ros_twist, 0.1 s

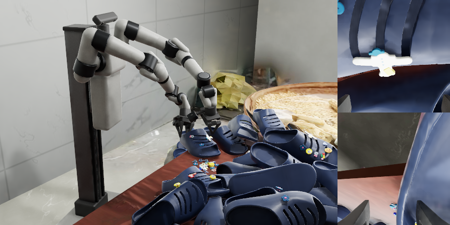R 366 78 60, 15 -59 -79, 75 59 -30, 35. L 500 70 126, -5 29 -96, -60 76 26, 68. Camera 934 -1642 844, -33 88 -34, 94 35 0

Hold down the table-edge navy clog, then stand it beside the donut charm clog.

right_twist: {linear: {x: 0.000, y: 0.000, z: 0.000}, angular: {x: -0.06, y: 0.05, z: 0.03}}
right_gripper: {position: 0.000}
left_twist: {linear: {x: -0.006, y: -0.012, z: -0.028}, angular: {x: 0.00, y: 0.00, z: 0.00}}
left_gripper: {position: 0.068}
